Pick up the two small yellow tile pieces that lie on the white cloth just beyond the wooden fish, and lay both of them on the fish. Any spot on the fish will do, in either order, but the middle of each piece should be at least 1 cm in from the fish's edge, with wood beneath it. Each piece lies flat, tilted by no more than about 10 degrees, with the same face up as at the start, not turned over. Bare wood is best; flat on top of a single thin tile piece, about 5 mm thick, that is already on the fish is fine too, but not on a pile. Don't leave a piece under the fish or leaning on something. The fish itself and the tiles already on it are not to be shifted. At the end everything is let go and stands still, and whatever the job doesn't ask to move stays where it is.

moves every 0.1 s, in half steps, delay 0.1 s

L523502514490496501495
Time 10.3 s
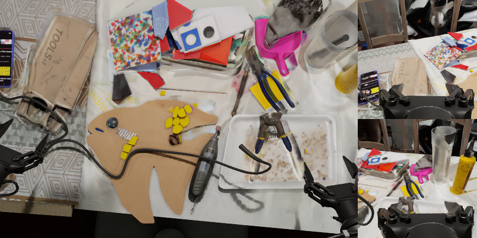C580 R580760274486561578599501516091e579688127 L414757292529559576593502463089e395710152

L544504531482492503495
L567496541484496503495
L574514527478498504495e295384653
L574520525474496504495e337416686
L551514512482500503495e404448635
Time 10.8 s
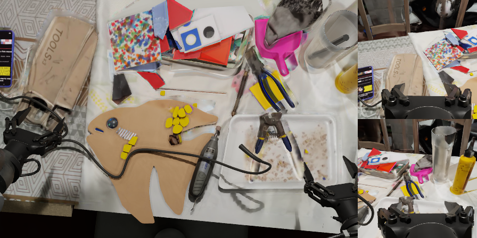C580 R580760274486561578599501516091e579688127 L426759301521571567596497472081e368700174

L547510517488500505495e443478626
L556516524484494503495
L566516531482496503495
L542510525490498503495e489502621
L544512527488496503495e521560591
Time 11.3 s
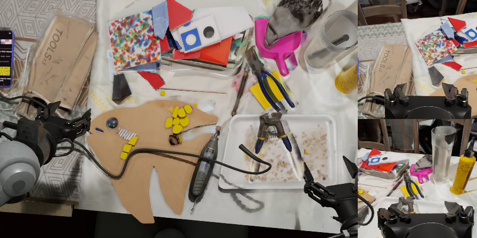C580 R580760274486561578599501516091e579688127 L439762306518580558597496476074e357699211

L554520526482494503495
L573518533484494501495
L546512527490496501495e532536584
L546518525490496501495
L550528524484494503495
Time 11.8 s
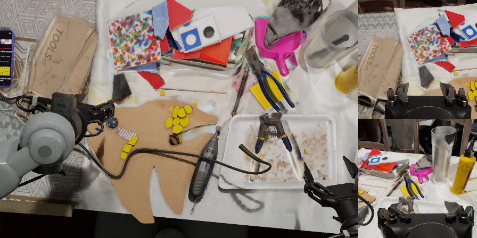C580 R580760274486561578599501516091e579688127 L451767311511587547598497482066e366714233

L566530525482494501495e569546591
L540520521488494503495e537508571
L539524519488496503495
L548534521484494503495
L558540524480492501495e541468601
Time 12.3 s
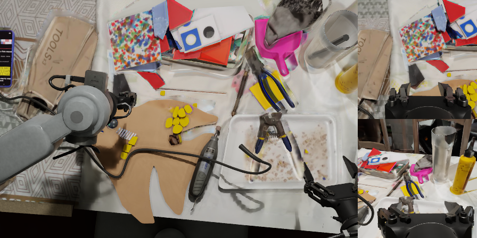C580 R580760274486561578599501516091e579688127 L466774315509593534599495488058e379720252

L534526522488494503495
L532530520488494505495
L543544515482494503495e550492558
L548550521482492503495
L527534516488494503495
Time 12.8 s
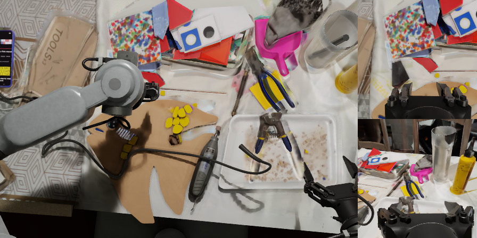C580 R580760274486561578599501516091e579688127 L477784320505598521600496494051e390717269

L523540510486494503495e535486540
L523548512484492503495e537478545
L521548513486492505495
L517540509488494505495
L512524505492496503495e520478527
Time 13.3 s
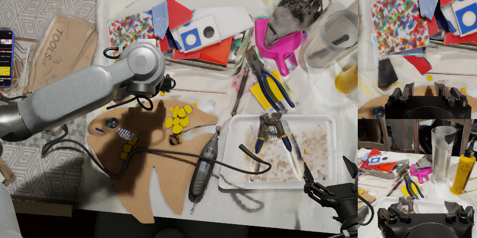C580 R580760274486561578599501516091e579688127 L483794322502600509600498500043e400715277

L504520506494498500495e508468527
L499520508494498502495
L498522502494496502495
L502516502494498500495e510476521
L502516500494498500495e506464526
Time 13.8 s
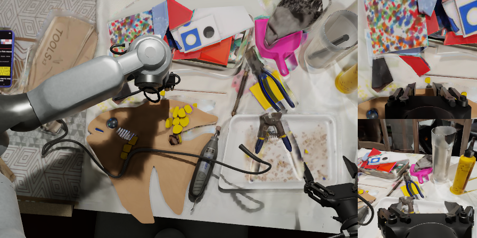C580 R580760274486561578599501516091e579688127 L485799321502600503600498502035e403712281

L496512506498498504495
L500512502498498502495
L504512500496498500495e509478515
L502510500496498500495e509474519
L496504506500500502495
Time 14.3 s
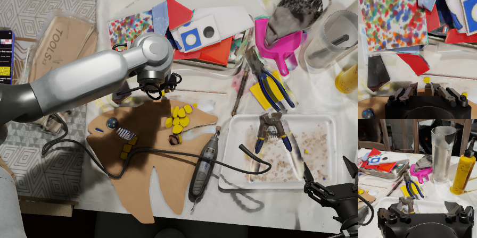C580 R580760274486561578599501516091e579688127 L485802322501600500600499503028e405707285

hold
hold
hold
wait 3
L504504500
L506508500
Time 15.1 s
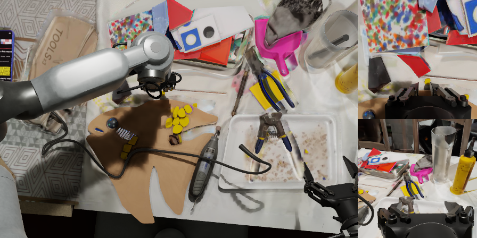C580 R580760274486561578599501516091e579688127 L485802322500600501600500504025e406705286

L504512498
L502512498e505488508
L502512498e507484510
L502508500
L504510498
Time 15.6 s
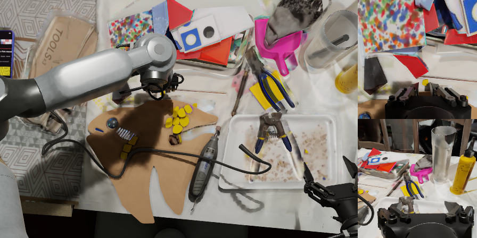C580 R580760274486561578599501516091e579688127 L486805322500600501600500503025e407704287

L504510498
L500510498
L498510498
L500510498
L500510498e504494506
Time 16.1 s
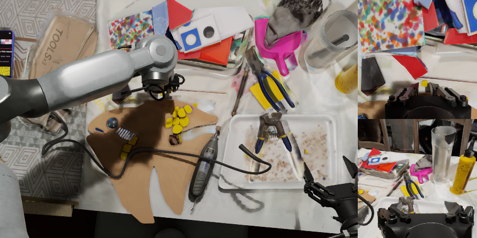C580 R580760274486561578599501516091e579688127 L487807322500600501600500504025e408705288

L500508498e504492506
L498506500
L500506500
L500506500
L500500500
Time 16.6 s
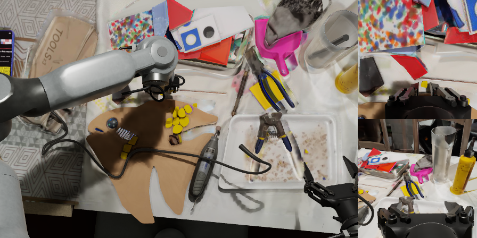C580 R580760274486561578599501516091e579688127 L487808322500600501600499503024e409704288

L500500500
hold
L500498498
L498498498
hold
L500500500500500500495
L500500500500500500495
L498500500500500500495
L500500498500500500495
L500500498500500500495
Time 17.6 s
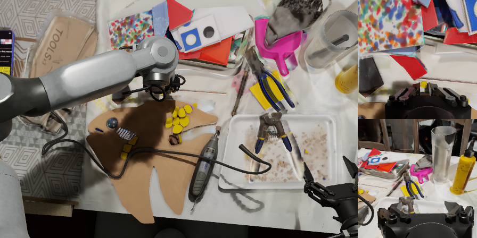C580 R580760274486561578599501516091e579688127 L487808322500600501600500503018e409704288

L498500500500500500495
L498502500500500500495
L500502498500500500495
L498500498500500500495
L498500498500500500495
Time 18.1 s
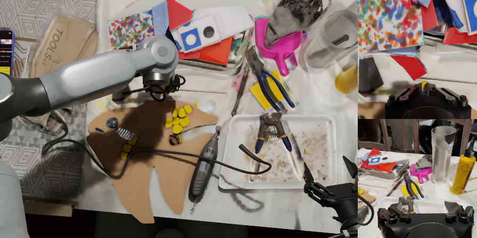C580 R580760274486561578599501516091e579688127 L487808322501600501600499503013e409704288

hold
L498502500500500500508
hold
hold
hold
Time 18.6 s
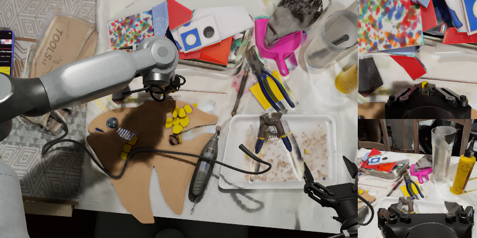C580 R580760274486561578599501516091e579688127 L487808322501600501600499503012e408704288

L498490496
L498478494
L500464478
L501458462
L503480462
L504498472
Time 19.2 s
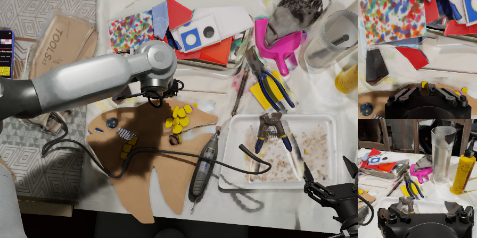C580 R580760274486561578599501516091e579688127 L486802316500600501600500504013e405702287

L498508478
L499508482
L499506486
L499504490
L499508492
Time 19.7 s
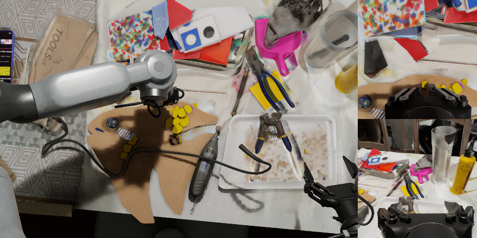C580 R580760274486561578599501516091e579688127 L486803313501600501600499503013e404703286

L500510494
L500512496
L500508498
L500504498
hold
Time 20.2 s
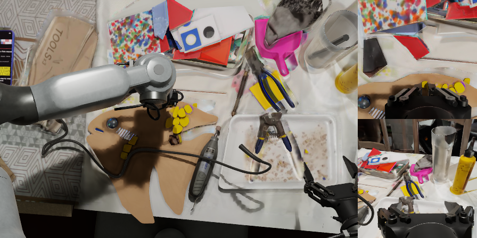C580 R580760274486561578599501516091e579688127 L486805312501600501600499503013e404704286

hold
hold
L502500500500500500514
L502498500500500500512
L500496500500500500508
L500494500
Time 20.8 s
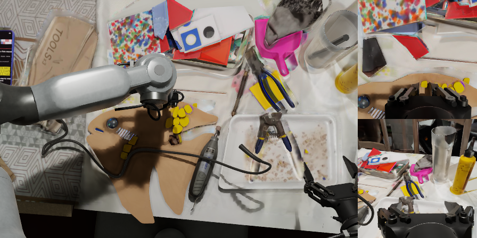C580 R580760274486561578599501516091e579688127 L486805312501600501600499503023e404704286

L500488500
L502482502
L514472505500512500500
L525464506500526500500
L548466504500532500500
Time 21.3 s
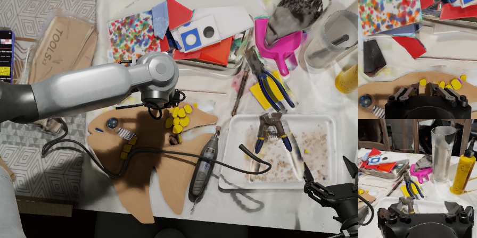C580 R580760274486561578599501516091e579688127 L489801312500600501600500494023e406702288

L561476506500530500500
L540488503500518500500e540474523
L531500506500514500500e536474521
L533504510500518502500
L540502505500518500500
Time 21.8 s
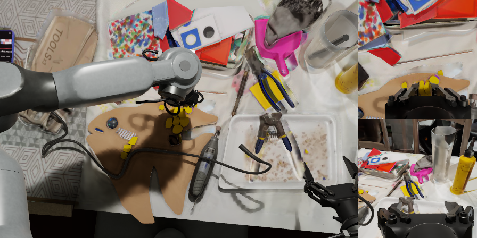C580 R580760274486561578599501516091e579688127 L501798312501600500596499473023e416698293

L525502508502510500500
L517506507500510502500
L516508503500514502500e527482512
L516508503500514500500e525478512
L509506507500512500500
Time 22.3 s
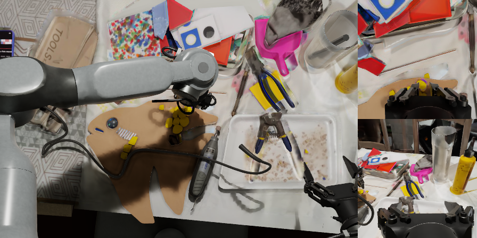C580 R580760274486561578599501516091e579688127 L507800312501600500593499462023e424697295

L507504508500508500500
L504502504
L504506502500508502500
L504508502500514502500e517486507
L504510500500514500500e515482507
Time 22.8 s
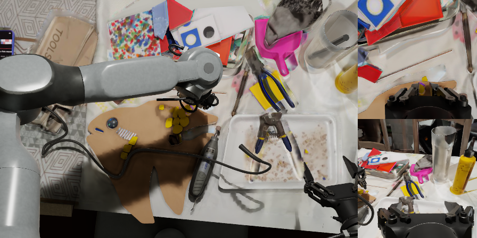C580 R580760274486561578599501516091e579688127 L509802312501600499589499455023e427695296

L498504506502510500500
L496502504
hold
hold
hold
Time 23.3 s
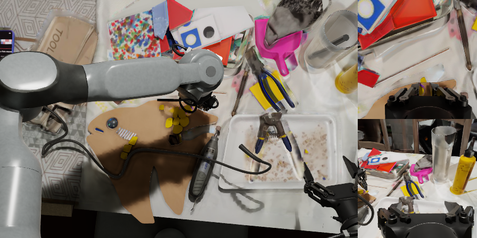C580 R580760274486561578599501516091e579688127 L509803313501600500587499451024e429694297

L500506506
L503512510
L502512506
L500512500e512488505
L498514500e512484505
L496512504
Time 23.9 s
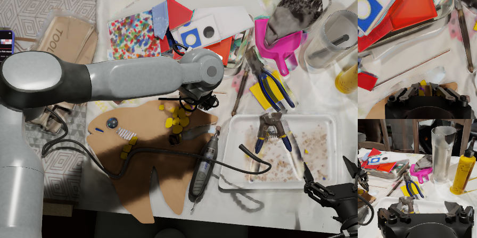C580 R580760274486561578599501516091e579688127 L509806314501600500587499451024e430693297

L498510502
L500510500
L500512496
L500508498e508490503
L500504498e508488503
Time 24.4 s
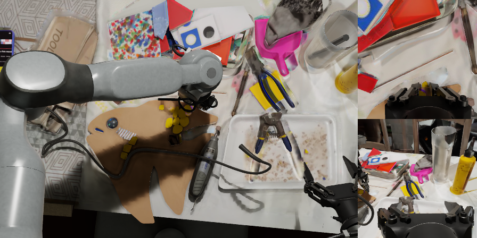C580 R580760274486561578599501516091e579688127 L509808314501600500587499451024e431693297

hold
hold
hold
L502500498500498500495
L502500498500498500495
L500502500500500500495
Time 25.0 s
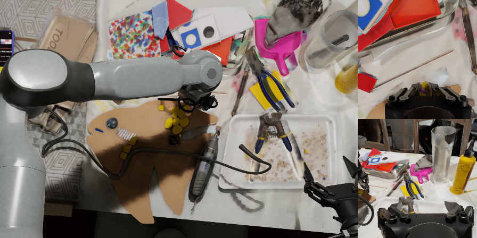C580 R580760274486561578599501516091e579688127 L509808314501600500587499452020e432692298

L500502500500500500495
L500502500500500500495e508490503
L500502500500500500495e510488503
L498500500500502502495
L500500500500500502495
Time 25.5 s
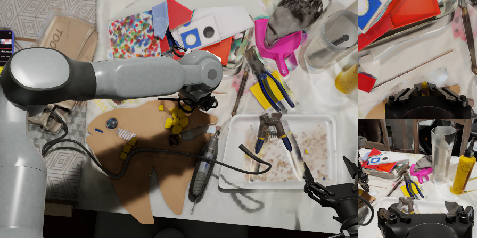C580 R580760274486561578599501516091e579688127 L509808314501600500587499451013e433690298

L500500500500500500495
L500500500500500500495
hold
L500500504500500500508
L502500506
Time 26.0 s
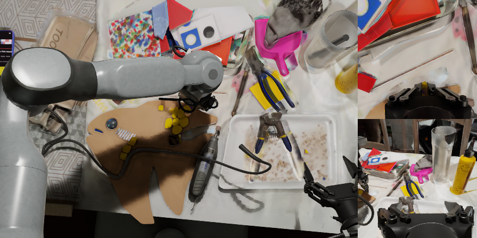C580 R580760274486561578599501516091e579688127 L509808314500600500587500451013e433690298

L505500510
L507500514
L505500512
L505500512
L505498510
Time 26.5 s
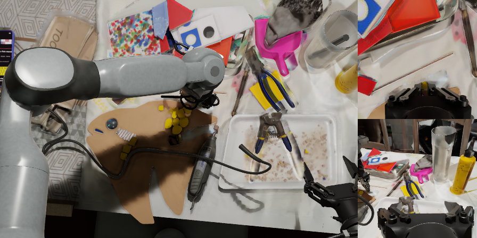C580 R580760274486561578599501516091e579688127 L510808316500600500587500451013e435690298

L505498508
L502500504
hold
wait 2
L502488500
L502478498
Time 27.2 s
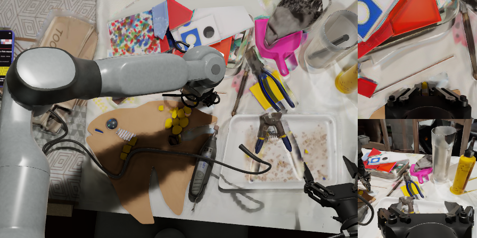C580 R580760274486561578599501516091e579688127 L510808316500600500587500451013e435689299

L503460490
L503448484
L506466466
L505490456
L502500452e486520495
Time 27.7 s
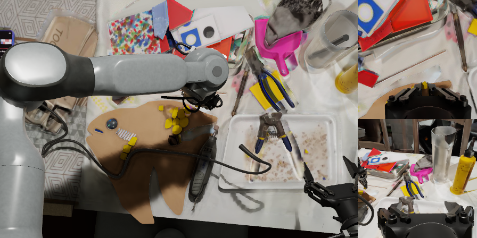C580 R580760274486561578599501516091e579688127 L512800310501600500587500451013e432686299

L500502470e488522495
L503510484
L502516494
L499518492
L500516494
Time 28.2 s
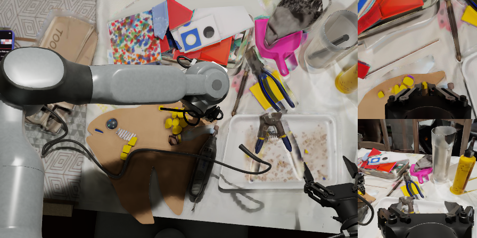C580 R580760274486561578599501516091e579688127 L511803305501600500587499451013e431690298

L500514494
L500510496
L500510498
L500512500e498516496
L500514500e498516494
